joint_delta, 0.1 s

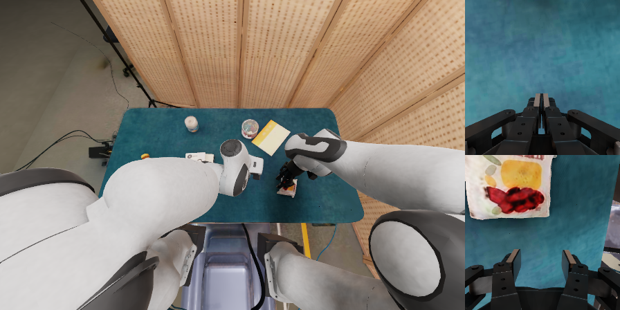R joints -18 9 14 -146 21 127 32, 342 -212 82, -39 36 -85, -90 5 44, 45. L joints -24 7 -16 -150 -32 162 40, 351 -49 96, -1 -25 -97, -100 8 -1, 1. Camera 158 8 846, 37 4 -93, 10 -99 0

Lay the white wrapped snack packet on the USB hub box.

R474501461523442440510501 L458547504554575495408499
